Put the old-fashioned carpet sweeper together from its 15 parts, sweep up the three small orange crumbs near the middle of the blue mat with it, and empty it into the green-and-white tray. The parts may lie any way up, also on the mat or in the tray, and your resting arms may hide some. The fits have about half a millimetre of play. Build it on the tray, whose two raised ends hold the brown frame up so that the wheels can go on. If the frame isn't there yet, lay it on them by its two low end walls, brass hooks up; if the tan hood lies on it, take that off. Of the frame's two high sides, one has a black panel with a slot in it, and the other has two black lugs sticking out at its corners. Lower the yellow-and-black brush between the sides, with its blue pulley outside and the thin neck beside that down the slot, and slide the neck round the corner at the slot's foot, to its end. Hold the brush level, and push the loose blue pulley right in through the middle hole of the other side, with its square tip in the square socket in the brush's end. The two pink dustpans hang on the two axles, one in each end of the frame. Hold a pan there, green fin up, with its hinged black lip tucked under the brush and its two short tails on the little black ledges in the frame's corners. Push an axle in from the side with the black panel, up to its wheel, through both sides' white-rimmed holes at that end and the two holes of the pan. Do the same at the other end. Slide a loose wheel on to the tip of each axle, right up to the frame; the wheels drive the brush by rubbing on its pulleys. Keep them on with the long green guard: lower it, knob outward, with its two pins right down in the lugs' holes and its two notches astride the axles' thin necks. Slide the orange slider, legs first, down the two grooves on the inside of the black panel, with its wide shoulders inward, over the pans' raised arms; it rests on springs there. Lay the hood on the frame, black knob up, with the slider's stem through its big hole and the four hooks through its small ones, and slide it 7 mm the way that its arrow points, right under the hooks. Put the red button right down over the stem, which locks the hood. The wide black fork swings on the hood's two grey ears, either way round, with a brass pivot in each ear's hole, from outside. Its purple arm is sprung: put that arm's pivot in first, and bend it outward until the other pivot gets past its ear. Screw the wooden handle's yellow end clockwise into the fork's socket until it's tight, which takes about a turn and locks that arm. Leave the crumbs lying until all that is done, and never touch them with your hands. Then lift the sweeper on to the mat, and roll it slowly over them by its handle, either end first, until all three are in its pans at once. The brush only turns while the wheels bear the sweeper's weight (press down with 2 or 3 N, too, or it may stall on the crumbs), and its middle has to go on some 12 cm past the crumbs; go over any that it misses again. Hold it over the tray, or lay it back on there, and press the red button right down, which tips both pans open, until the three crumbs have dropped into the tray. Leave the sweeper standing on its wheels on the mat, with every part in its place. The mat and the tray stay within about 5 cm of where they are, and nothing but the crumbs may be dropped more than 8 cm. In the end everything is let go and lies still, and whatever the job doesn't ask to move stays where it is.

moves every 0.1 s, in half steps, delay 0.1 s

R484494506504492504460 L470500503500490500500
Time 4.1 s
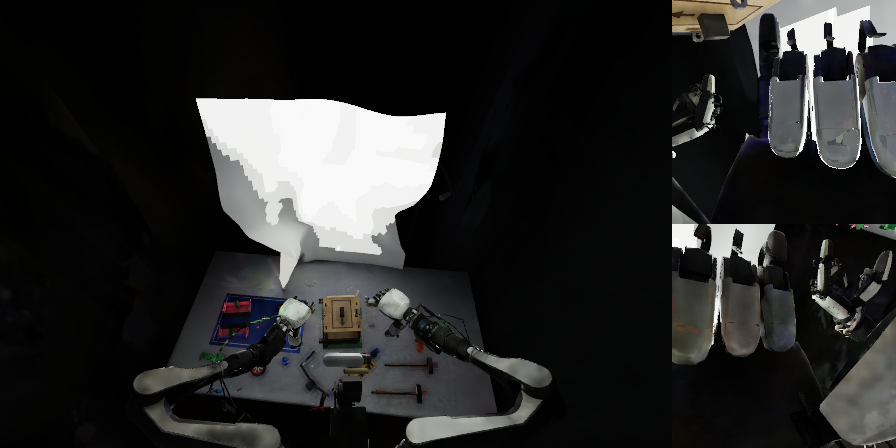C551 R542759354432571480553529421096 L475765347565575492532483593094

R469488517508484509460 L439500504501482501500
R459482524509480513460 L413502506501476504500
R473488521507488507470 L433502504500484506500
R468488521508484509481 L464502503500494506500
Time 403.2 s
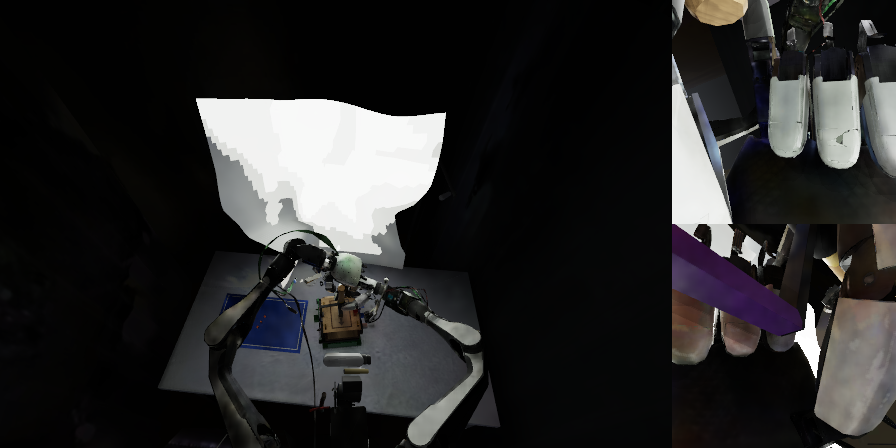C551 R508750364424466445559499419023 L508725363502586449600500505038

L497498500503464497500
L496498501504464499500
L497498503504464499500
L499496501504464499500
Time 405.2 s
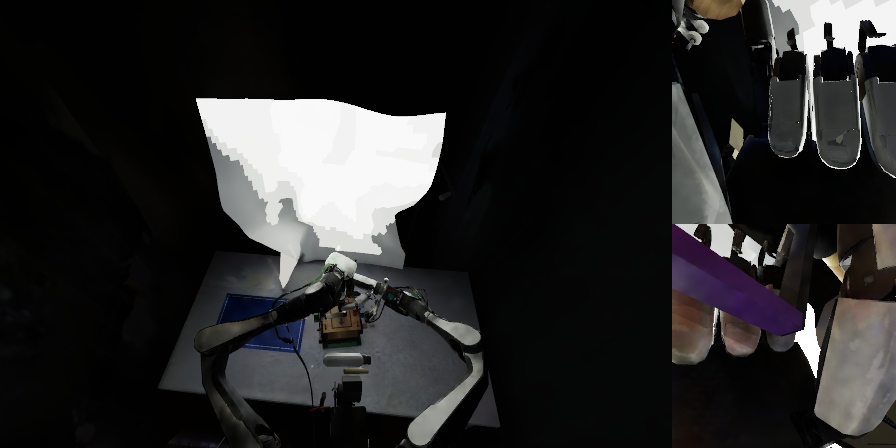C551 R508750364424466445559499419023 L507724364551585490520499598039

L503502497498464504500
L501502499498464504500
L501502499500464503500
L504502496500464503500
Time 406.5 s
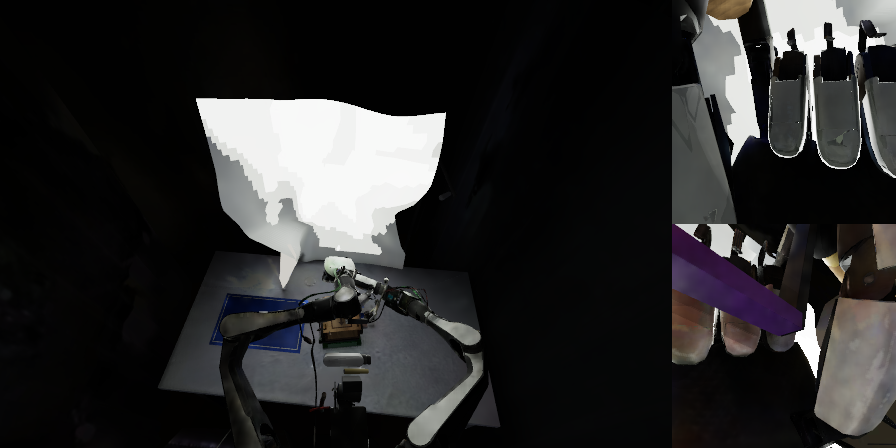C551 R508750364424466445559499419023 L508724363550586511479500598024

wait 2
L500500500500514500490
L500500500500530500490
L499498501500536497490
L499498501499536496490
L499498501500536497490
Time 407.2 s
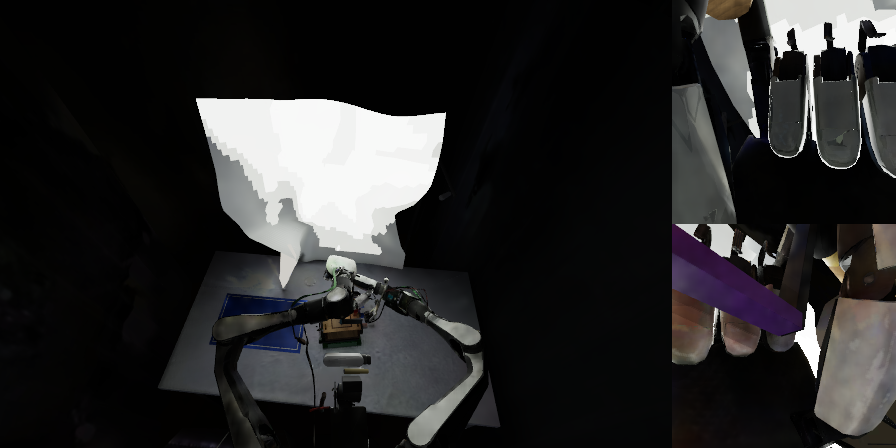C551 R508750364424466445559499419023 L508725363549587501498499600024

L499498501500536497490
L499498501499536496490
L499498501499536496490
L497498503500534494490
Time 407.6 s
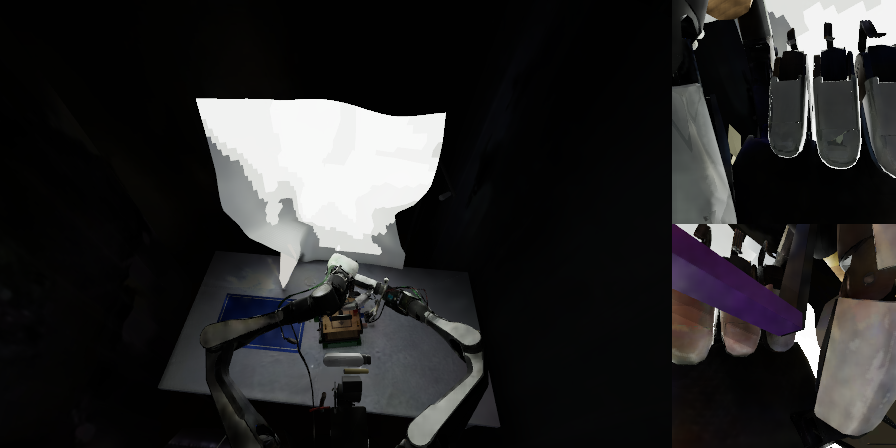C551 R508750364424466445559499419023 L508725363548587488524500597024

L497498503500534494490
L498498504499534496490
L498498504499532496490
L498498504497532494490
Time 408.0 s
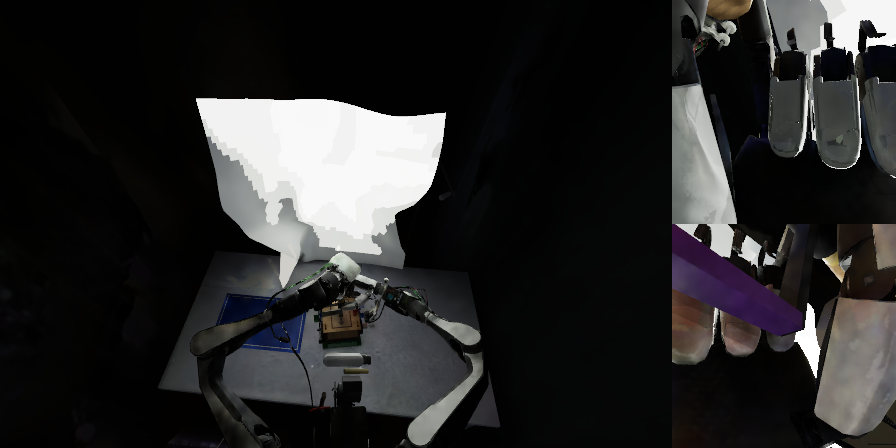C551 R508750364424466445559499419023 L508725363542587475551500586024

L498498504497534494490
L498498504497518494490
L498496504
L500498503
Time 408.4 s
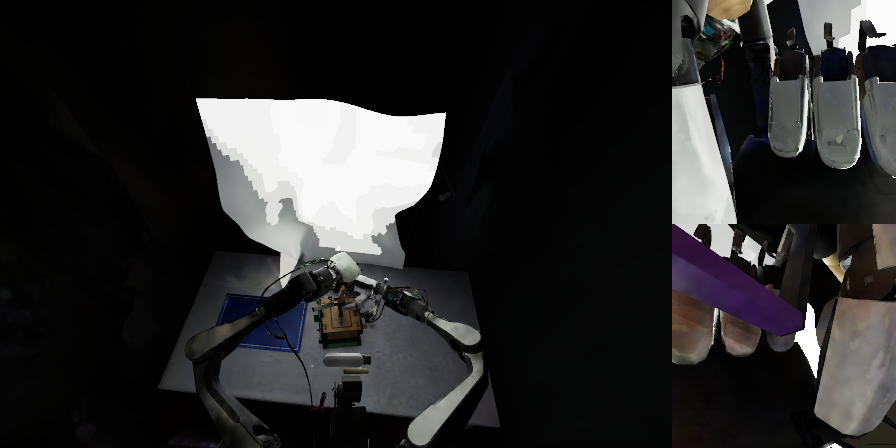C551 R508750364424466445559499419023 L507725363539586468563500578024

hold
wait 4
L501500501500514500490
L501502501500530500490
L501502501499534499490
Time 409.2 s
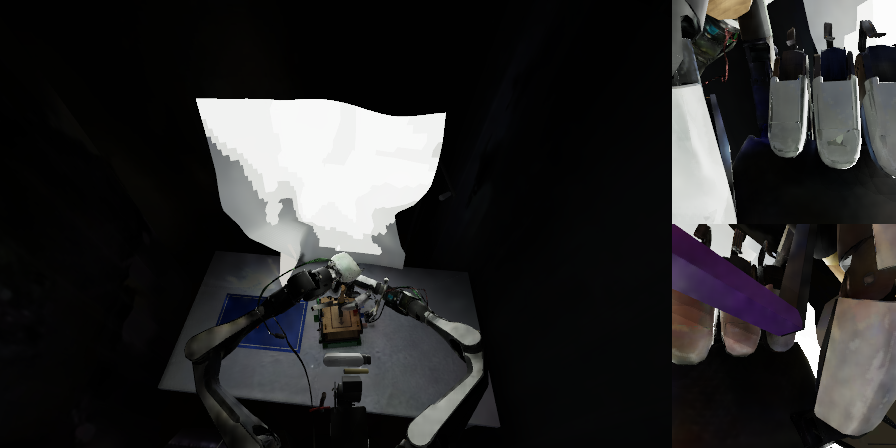C551 R508750364424466445559499419023 L508725363536587466569500573024

L501502501497534497490
L500502500496534498490
L500502500496532498490
L500502500496518498490
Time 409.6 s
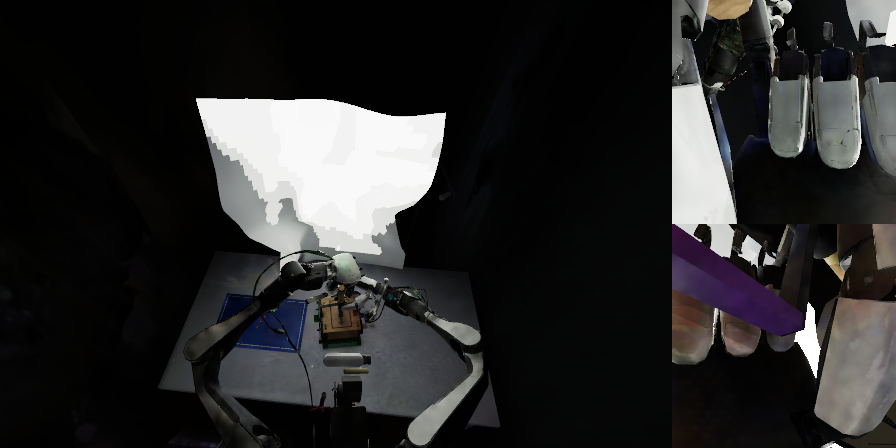C551 R508750364424466445559499419023 L507725363526587457586499550024

hold
hold
hold
hold
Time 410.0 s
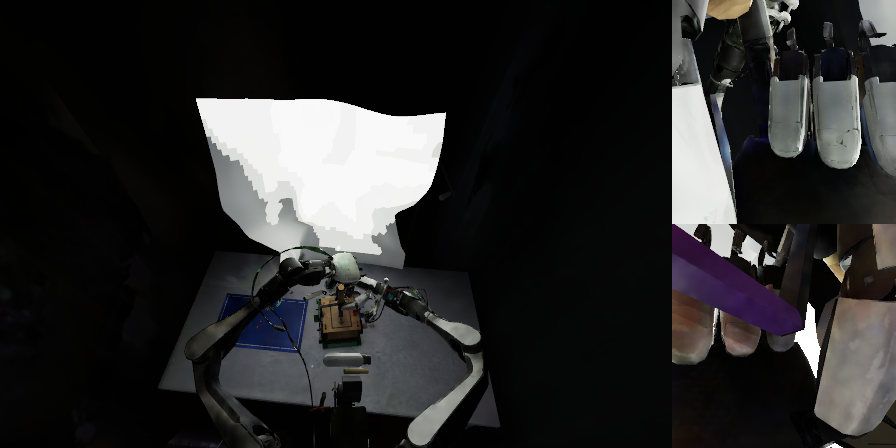C551 R508750364424466445559499419023 L507725364526586456587499549024

L501502499501516501490
L501502499501530501490
L503500500497534500490
L501500501496534498490
L501502501496534498490
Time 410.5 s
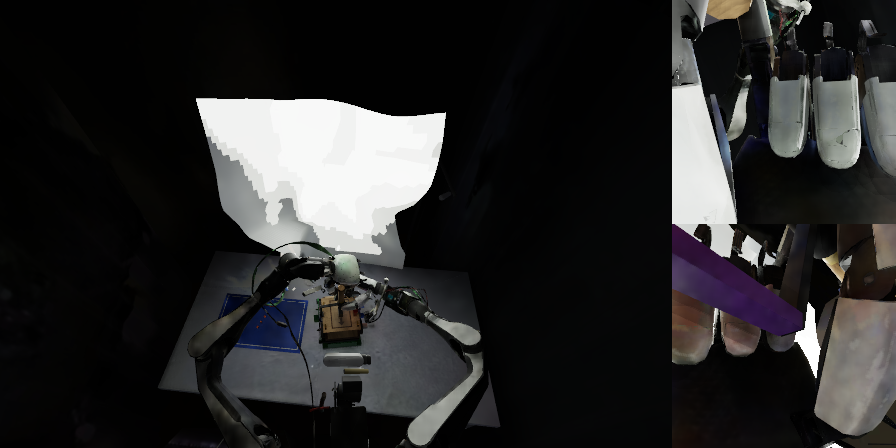C551 R508750364424466445559499419023 L507725363516587453595499530024

L501502501497534500490
L503502500497520503490
L503502500499506501490
hold
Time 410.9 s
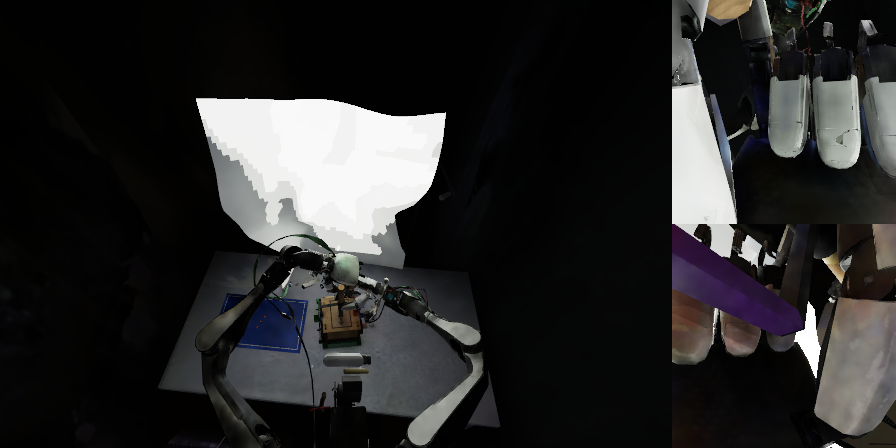C551 R508750364424465445559498419023 L507725364507586450599499513024

hold
hold
L501502499500516500490
L501502499500530500490
L501502501499536501490
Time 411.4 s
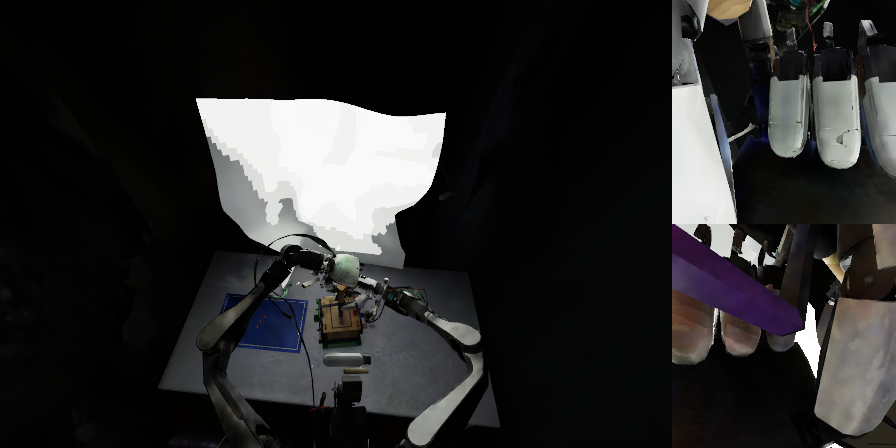C551 R508750364424465445559499419023 L507725363504587451600499506024

L501502499497538503490
L502500496497538503490
L502500496497538503490
L500500497497524503490
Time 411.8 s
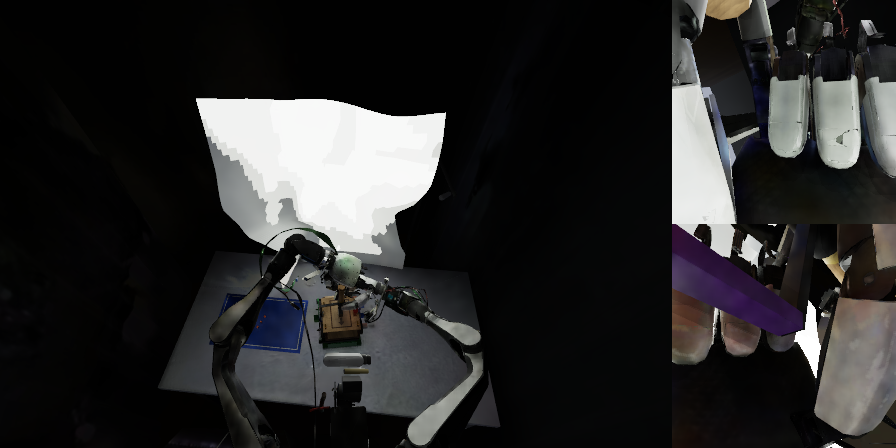C551 R508750364424465446559498419023 L508725364493587451598498482024

L500500494497510503490
L499500496
L499502496
L499502496
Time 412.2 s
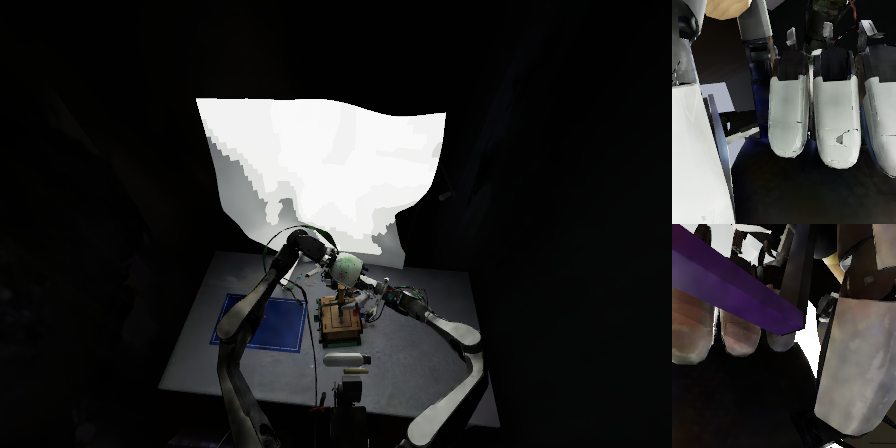C551 R508750364424465446559498419023 L508725364489586451597499476024

L499502496
L499500496
L499502496
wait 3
L499500499500502500524
L499500499500502500524
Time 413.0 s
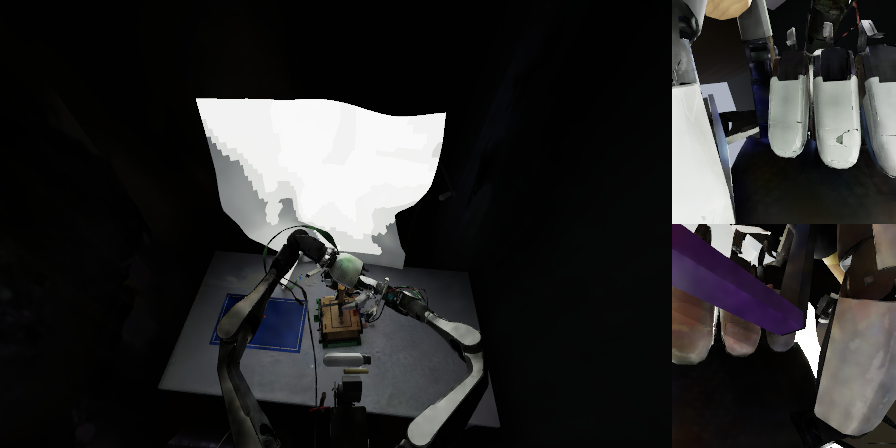C551 R508750364424465445559499419023 L508725364489587451597499476024

L499500499500502500520
L503496506501496499512
L501494507501496499508
L501496504500498497506
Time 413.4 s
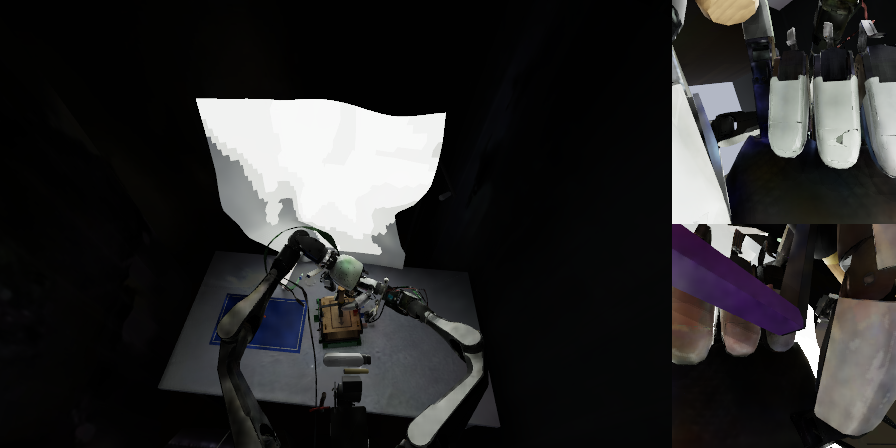C551 R508750364424466445559499420023 L508726363487586451596500473037

L500498503499498499505
hold
hold
L499498501500484500500
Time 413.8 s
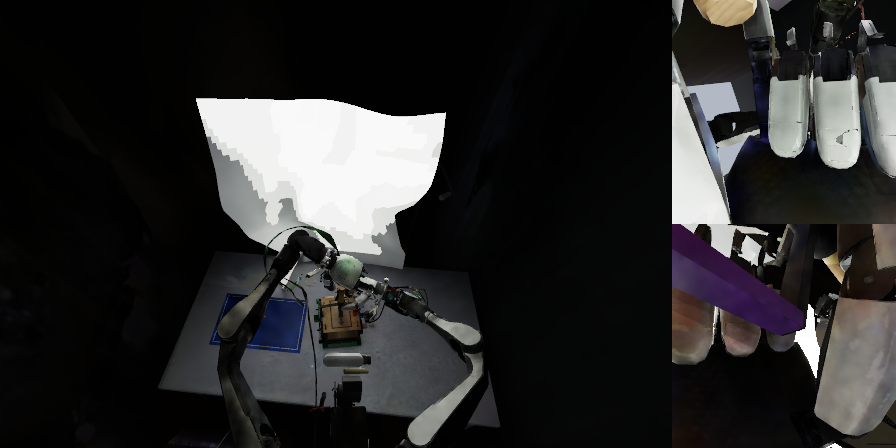C551 R508750364424466445559499419023 L508726363487586451597500474038

L499496501501468499500
L499496501504460499500
L493498501504460499500
L494498500503462497500
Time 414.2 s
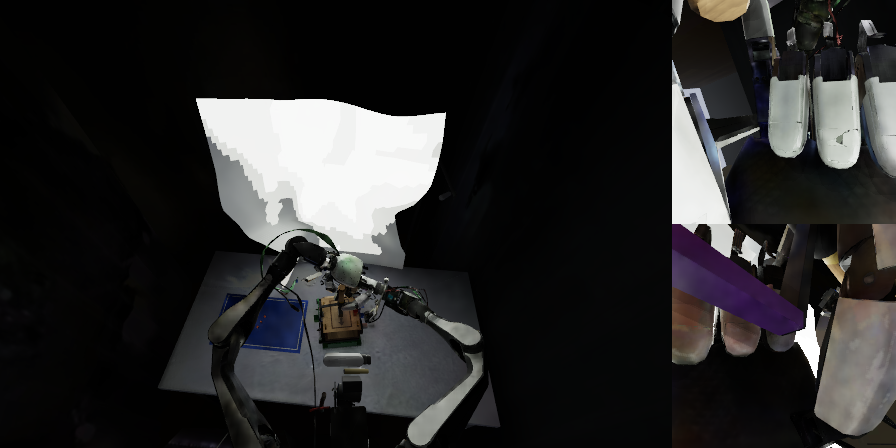C551 R508750364424466445559499419023 L508726363497586449600500495038

L497498500503462497500
L496498501503462500500
L497498500503462500500
L497498500504462499500
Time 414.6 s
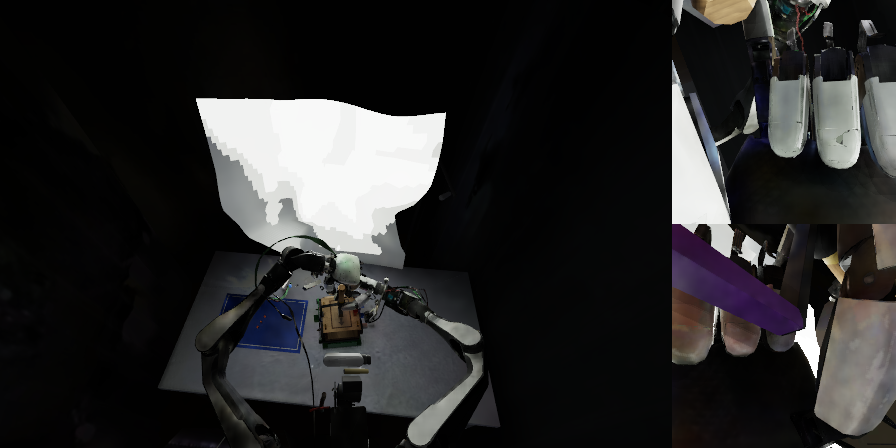C551 R508750364424466445559499419023 L508726363511586449598501522038

L499498499504464499500
L499498499504464499500
L500496500504464499500
L500496500506464500500
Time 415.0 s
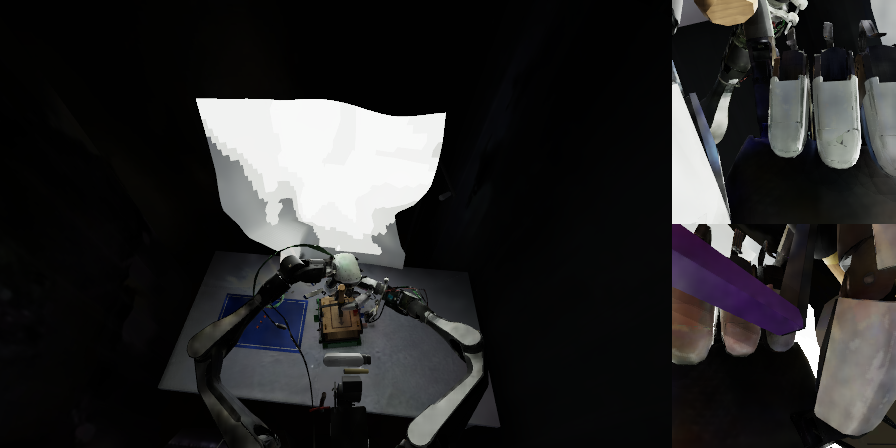C551 R508750364424466445559499419023 L508726363525585454588501548038

L500498500506464500500
L500498497506466503500
L500498497506466503500
L500500497506466503500
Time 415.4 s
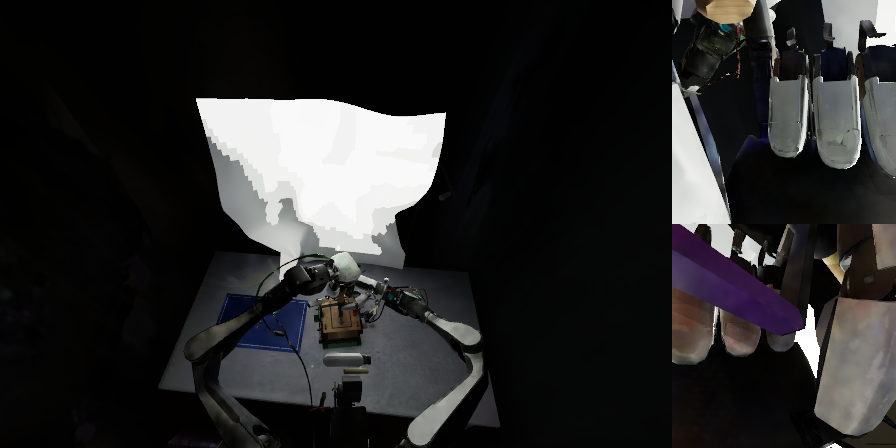C551 R508750364424466445559499419023 L508726363537585463571500570038

L500502497503466503500
L500502497501466504500
L502502496501466504500
L503502494503466506500
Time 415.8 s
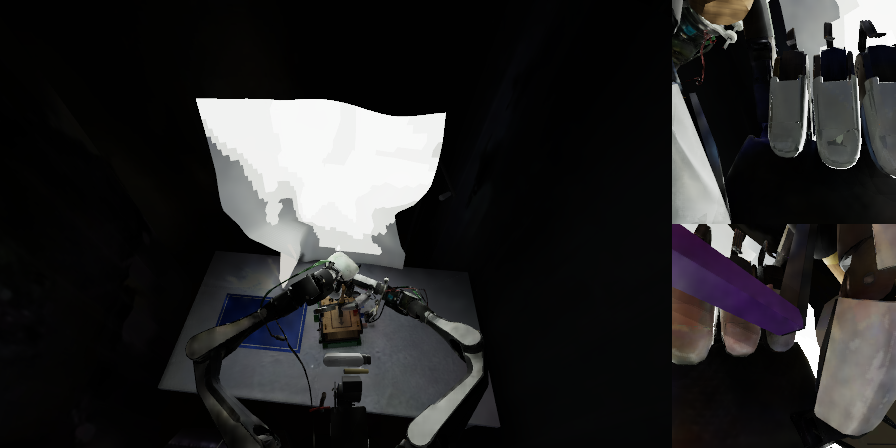C551 R508750364424466445559499419023 L507725364546585476547500588038

L503502494503464506500
L503502494501464504500
L503504494501464504500
L502504496501464504500
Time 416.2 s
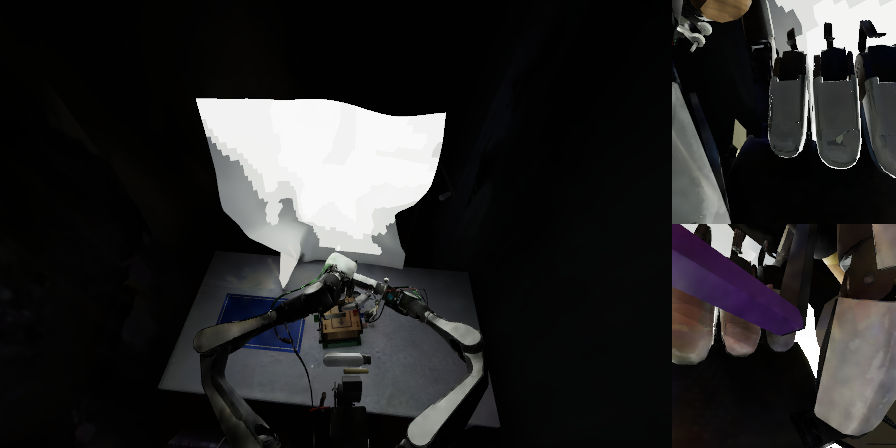C551 R508750364424466445559499419023 L507725364551585489522499598038

L503502497498464504500
L503502497498464504500
L503502497500462503500
L503502497500462503500
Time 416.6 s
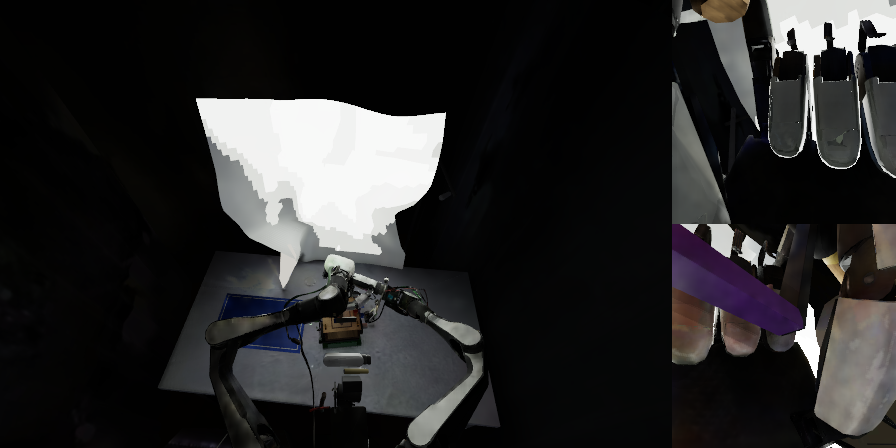C551 R508750364424466445559499419023 L507725364552586501499500600038

L504504496498462504500
L506502497498478504460
L506502497500494503460
L504502499500500500474
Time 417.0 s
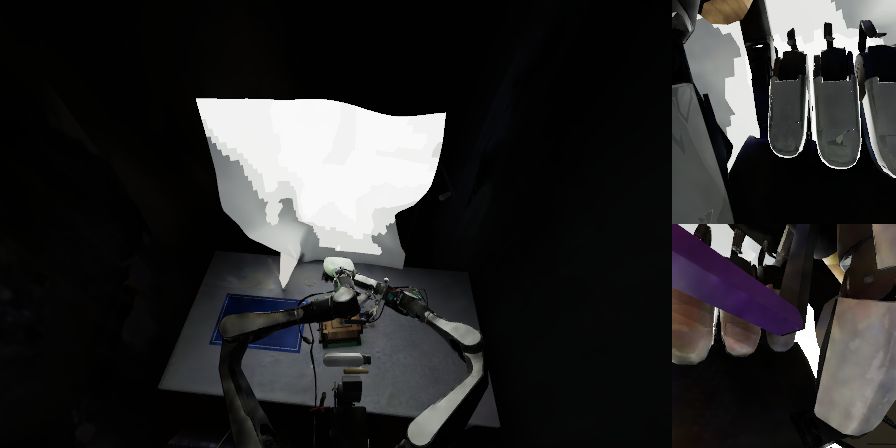C551 R508750364424466444559499420023 L507725363550586511479500598027

L501502499500500500479
L501502499500500500479
L501502499500500500479
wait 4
L500500497500514500490
L499498499500530500490
L501498499500540500490
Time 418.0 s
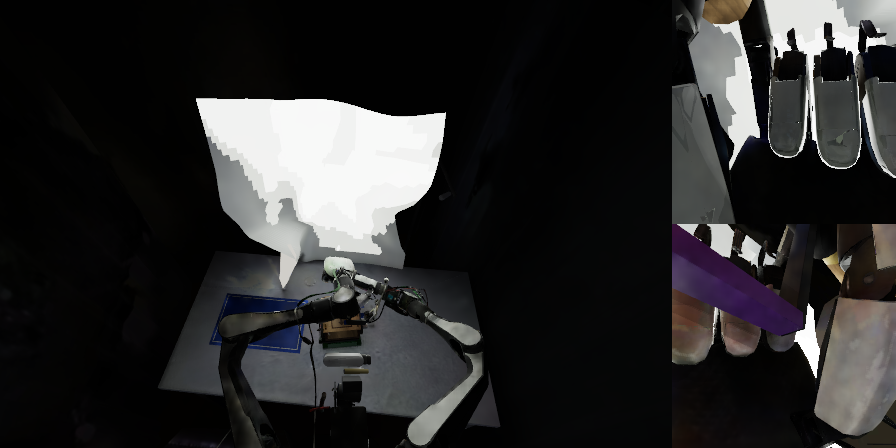C551 R508750364424466445559499419023 L507725364550587507487499599025

L501498499499540499490
L499498499497538497490
L497498500499538496490
L496498498499522496490
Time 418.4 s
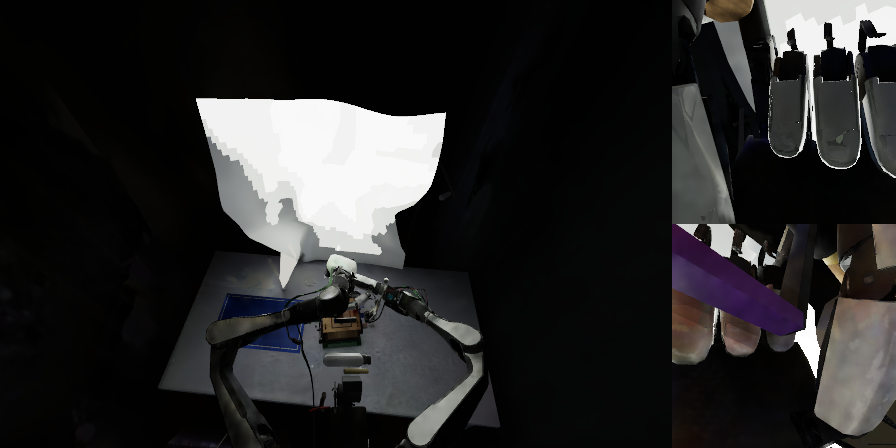C551 R508750364424466445559499419023 L508725364549587495511499599024

L497498497499508496490
hold
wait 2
L500500497500514500490
L500500497500526500490
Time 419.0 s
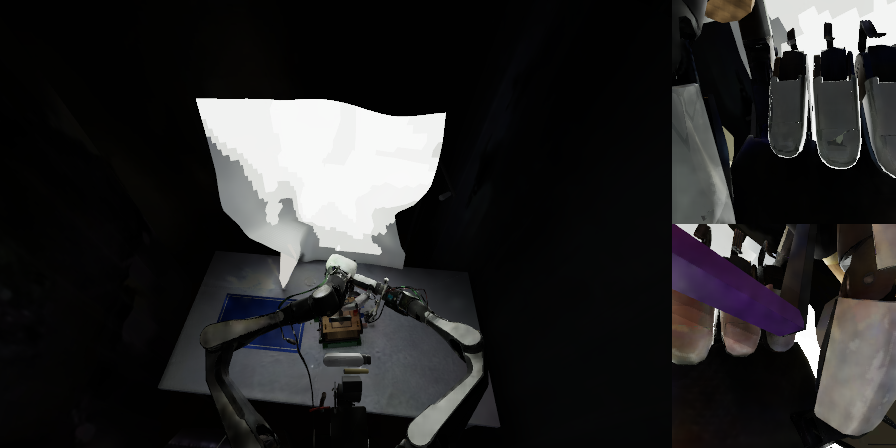C551 R508750363424466445559499420023 L508726363549587490520499598024

L500498500499530499490
L499498501499528499490
L497500503500528497490
L498500504500530497490
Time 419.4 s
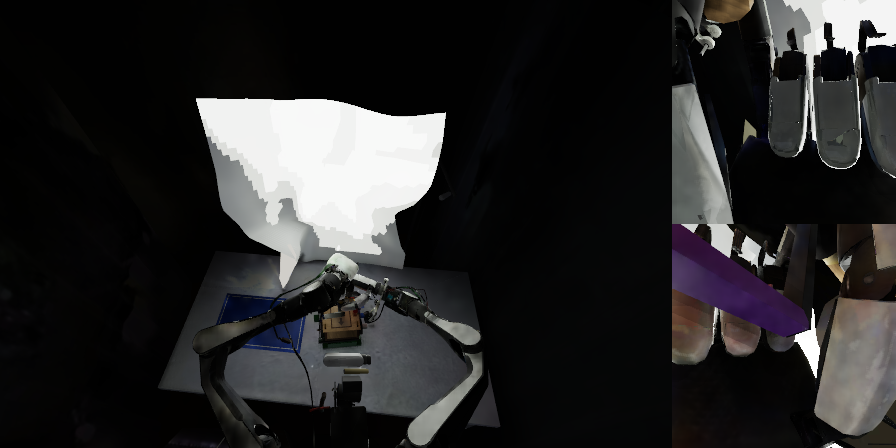C551 R507750363424465445559499420023 L507725363546587480539500592024

L500498503500518497490
L498496504
L500498503
hold
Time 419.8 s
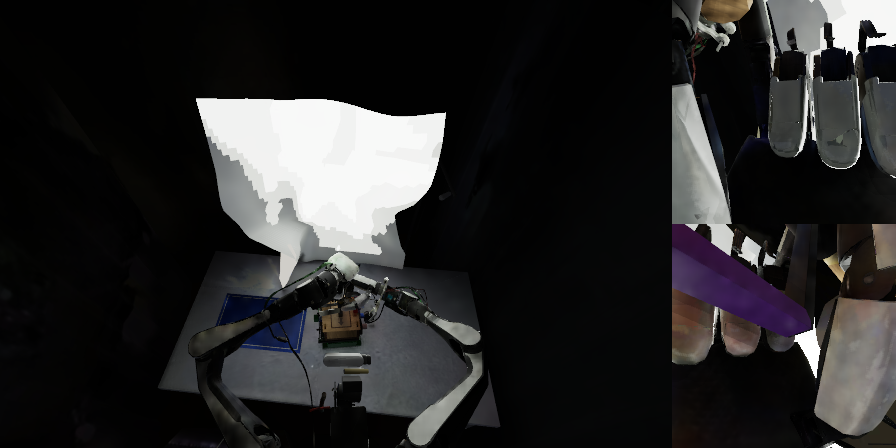C551 R507750363424465445559499420023 L507725363545586477546500589024

hold
L501498501
L501498501
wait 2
L501498501500500500524
L500498503500500500524
L500500503500500500520
L496502501499498501512
L494502500499498501508
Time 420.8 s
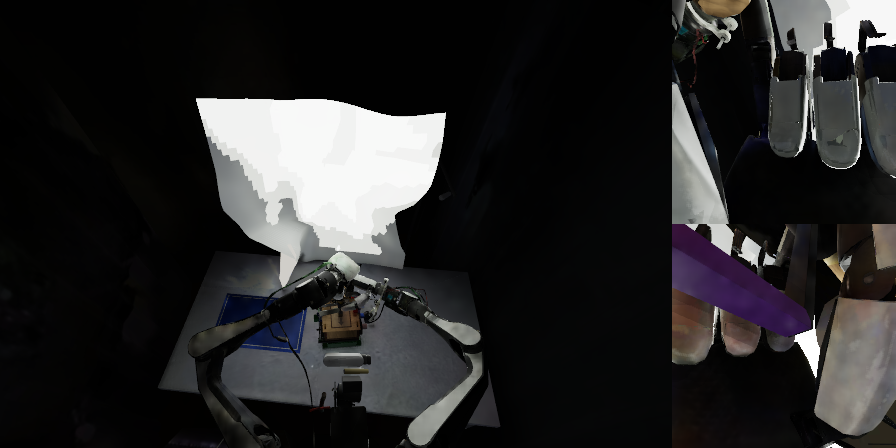C551 R507750363424465445560499420023 L508725363545586477548499588035

L496502501500498500506
L497502500500498500505
hold
hold
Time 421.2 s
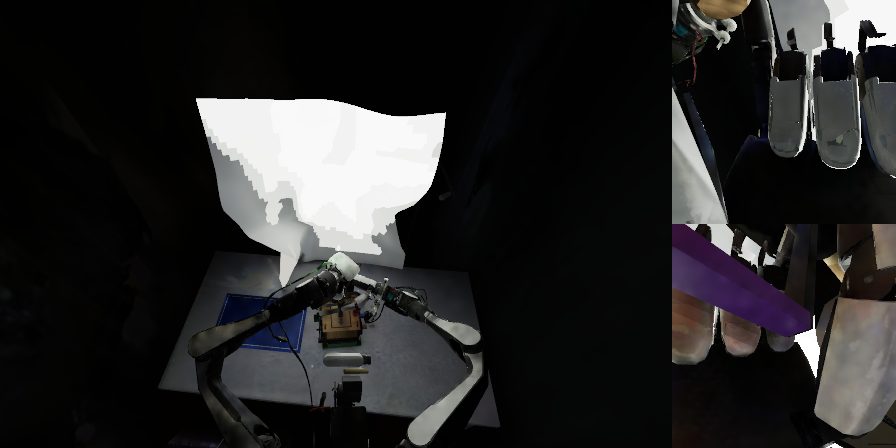C551 R507750363424465445560499420023 L508725364545586477547499588038

L501502499505512509500
L504506496510524517500
L507504496513526520500
L509504495515526519500
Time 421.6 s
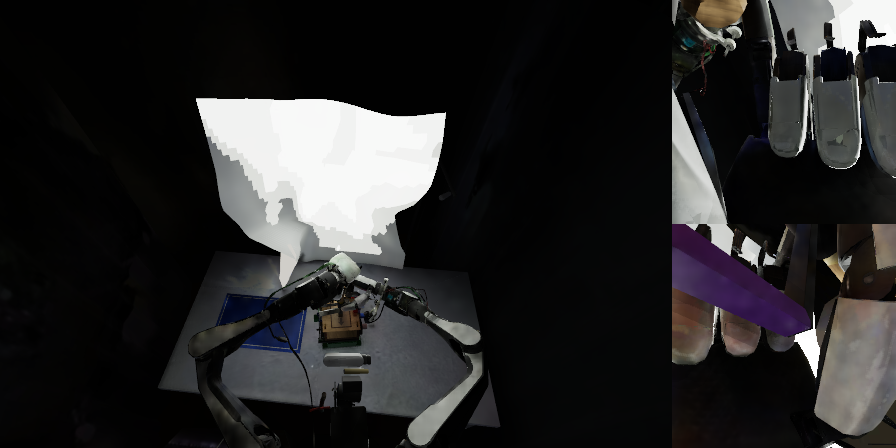C551 R507750363424465445560499420023 L507726364533592478557499582038

L506504497515528519500
L503506497513526518500
L503506497515526516500
L503506497516526515500
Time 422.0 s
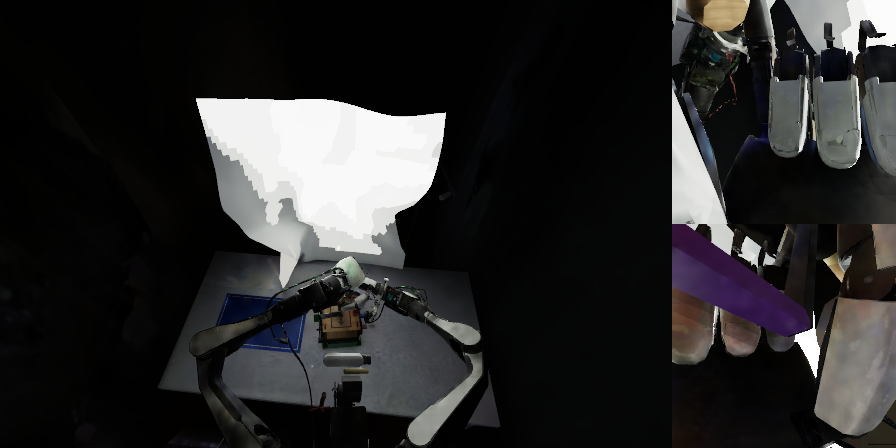C551 R507750363424465445559499420023 L507726364516597484572499570038

L504506496518526514500
L500508497518526514500
L500508497518526514500
L500508497519524512500
